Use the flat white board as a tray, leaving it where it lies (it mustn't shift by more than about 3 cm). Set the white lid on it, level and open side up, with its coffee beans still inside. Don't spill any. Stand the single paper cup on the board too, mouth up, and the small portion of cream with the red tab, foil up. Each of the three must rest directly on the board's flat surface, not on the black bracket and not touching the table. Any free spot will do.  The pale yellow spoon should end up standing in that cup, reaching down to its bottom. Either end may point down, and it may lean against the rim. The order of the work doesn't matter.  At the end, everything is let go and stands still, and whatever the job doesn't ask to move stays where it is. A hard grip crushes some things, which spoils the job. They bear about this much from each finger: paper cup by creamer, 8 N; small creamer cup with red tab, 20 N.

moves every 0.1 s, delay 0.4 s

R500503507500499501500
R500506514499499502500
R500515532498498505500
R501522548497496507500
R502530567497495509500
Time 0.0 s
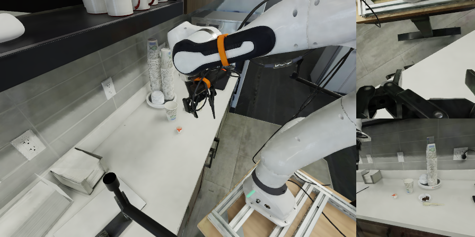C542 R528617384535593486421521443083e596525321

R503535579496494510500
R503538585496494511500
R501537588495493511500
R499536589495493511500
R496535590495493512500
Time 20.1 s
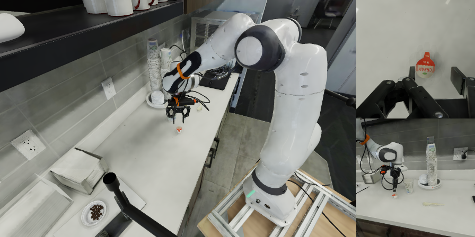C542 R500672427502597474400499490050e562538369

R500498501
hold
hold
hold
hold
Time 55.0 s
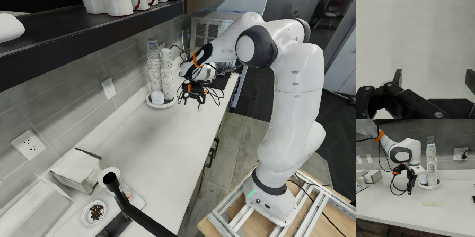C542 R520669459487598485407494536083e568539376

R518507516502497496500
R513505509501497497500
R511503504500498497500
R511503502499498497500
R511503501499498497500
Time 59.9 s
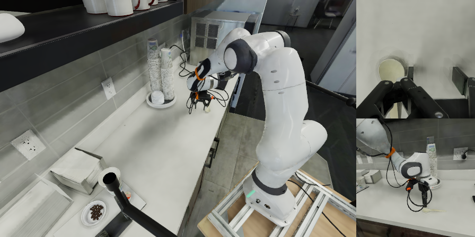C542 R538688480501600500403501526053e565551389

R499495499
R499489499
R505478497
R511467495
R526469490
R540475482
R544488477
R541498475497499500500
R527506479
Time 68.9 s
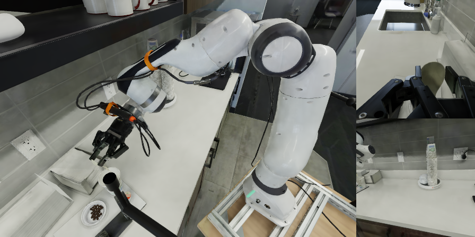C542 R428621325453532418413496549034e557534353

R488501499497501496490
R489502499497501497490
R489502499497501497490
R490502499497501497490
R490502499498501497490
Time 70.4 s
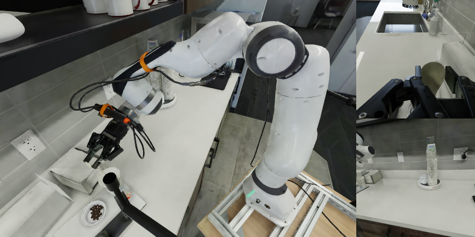C542 R425621324452531418413498549034e554536354

R494501499
R494501499
R494501499
R494501499
R494501499
R494501500
R496502500
R498502501
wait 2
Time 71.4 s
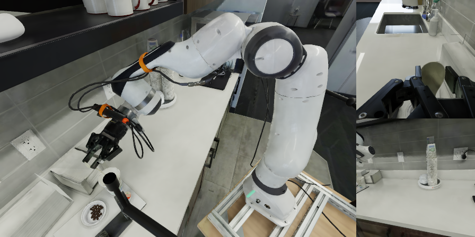C542 R424621324452531418413499550034e554536355

hold
hold
hold
hold
hold
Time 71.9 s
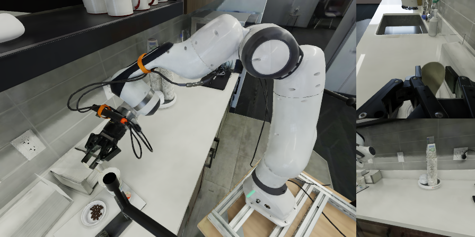C542 R423621324452530417413500550034e553537356

R502506500
R502512501
R503528503
R503542504
R504554505
R504561506
R503558505
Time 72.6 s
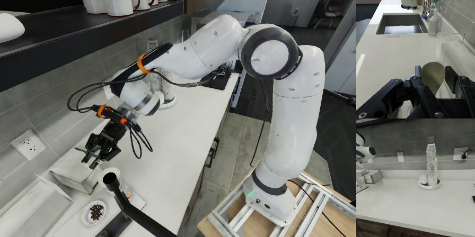C542 R422622324452530418413500550034e552537356

R502552505
R500541504
R498532504
R497522503
R497516502
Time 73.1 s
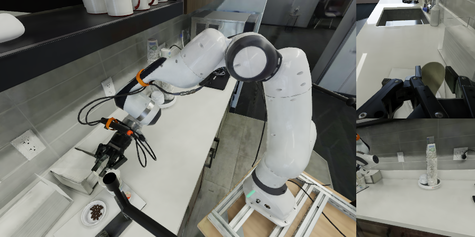C542 R425640326453530417413503550034e546544361

R497510501
R498506500502500502490
R498503500
R498502501502500502490
R498502501503500502490
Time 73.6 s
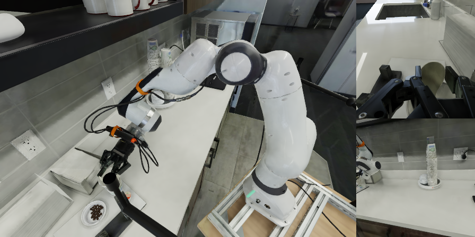C542 R425651327453530417413503550034e541549365

R499502501
R499503500
R500503500
R500503500
R500502501
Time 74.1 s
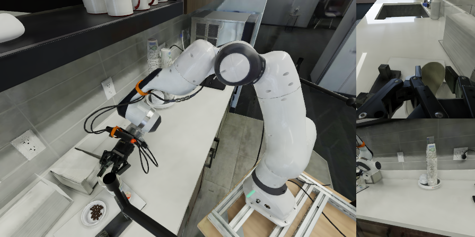C542 R425651327453530417413502550034e541549365

R500502501
R500502501
R500502501
R500502501
R500502500
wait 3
R501500500500500500518
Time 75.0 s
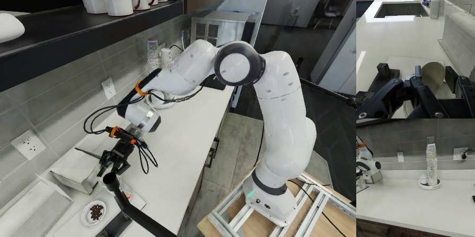C542 R424652327453531417413501550034e541549365

R501500500499500500518
R502499500499500500518
R502499501499500500511
hold
R502499501
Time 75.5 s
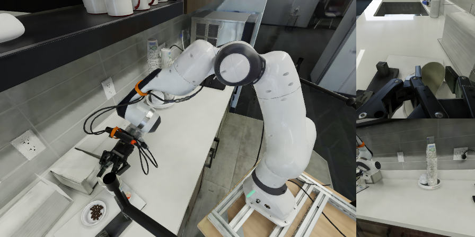C542 R424652327453531418413500550037e541549365

R504497505
R507494510
R512488520
R518482529
R523467534
R527455536
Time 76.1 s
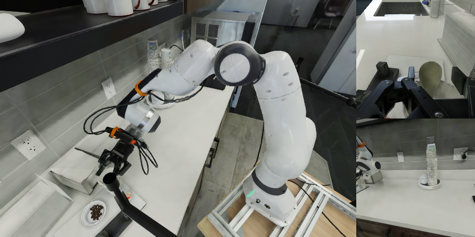C542 R424652327453531418413500550052e541549365

R528447532
R528444527
R525454517500499497500
R522466510500499496500
R518480503499499496500
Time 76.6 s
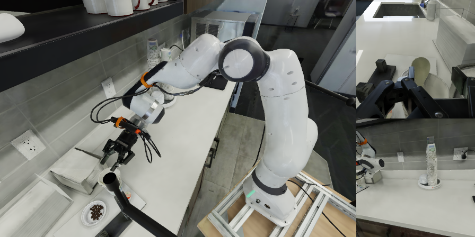C542 R427645338452530418414498550052e545546366

R515490499498499497500
R513495498498500497500
R512497499498500498500
R510496499498500498500
R509494500
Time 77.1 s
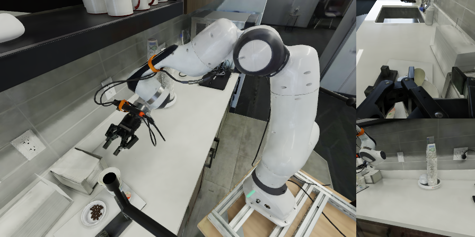C542 R431632345452531418413497550052e553540363

R509494500
R509494500
R509494500
R509494500
R509494500
R508494500
R506495500
R503496500
R501498499
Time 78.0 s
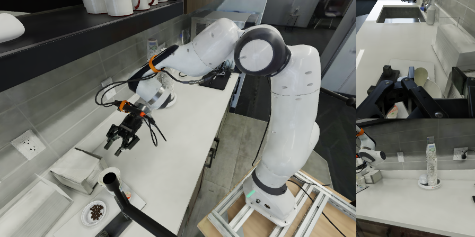C542 R433632345452531418413499550052e554539363

hold
hold
R498501500
R498501500
R498501500
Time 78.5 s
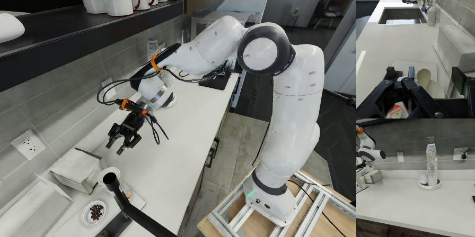C542 R435631345453531418413500550052e555538362

R498501500
R498501500
R497501500
R497501500
R497501500
R497501500
R497501500
R497501500
R497501500
R497501500
R497501500
R497501500
R497501500
R497500500
R497500500
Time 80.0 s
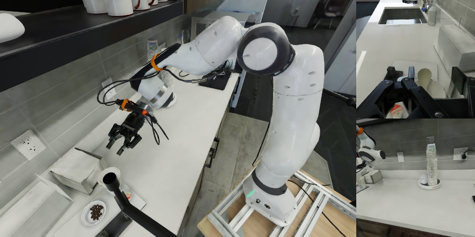C542 R435631344453531418413500550052e555538362

done
